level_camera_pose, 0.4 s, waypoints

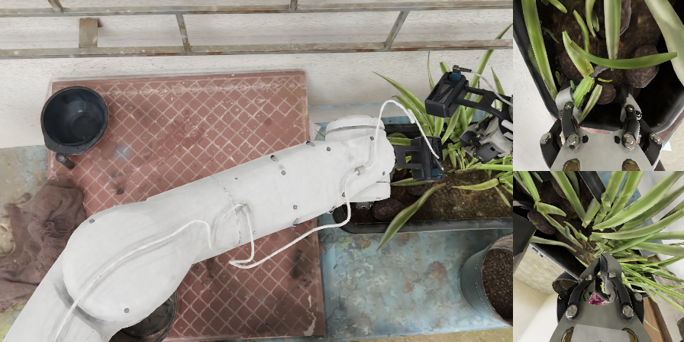R 350 765 241, -17 99 -3, 59 12 80, 0. L 186 825 209, 25 96 15, 5 14 -99, 65. Camera 935, 0 97 26, 100 0 0
R587691310483599497559512580000 L546706302525596515505514401065

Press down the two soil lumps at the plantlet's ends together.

L546695302525596515505514401067
